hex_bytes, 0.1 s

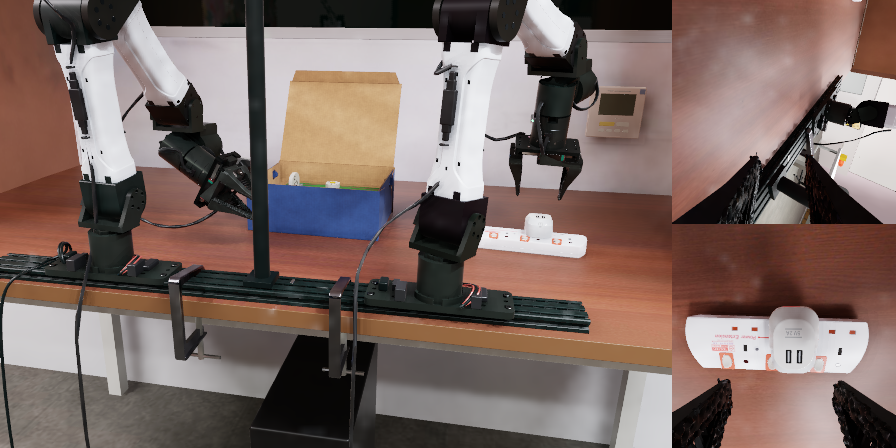R 359 255 988, 3 98 20, 96 3 -28, 63. L -141 281 962, 80 50 -32, 48 -86 -16, 27. Camera 367, 0 31 95, 100 -1 0

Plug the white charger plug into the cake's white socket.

80080080080080080047E8048057FF800800800AEF
